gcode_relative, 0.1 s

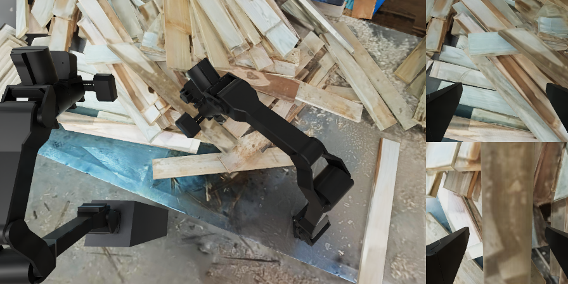R 322 35 146, 24 41 -88, 77 -63 -8, 79. L 353 311 265, 74 1 -67, 0 -100 -1, 86. Camera 10 -15 818, 31 0 -95, 2 -100 1

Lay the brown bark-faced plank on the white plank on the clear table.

T1 G91 G1 X-0.3 Y-0.8 Z0.1 A-0.1 B0.2 C-0.2 S78.8
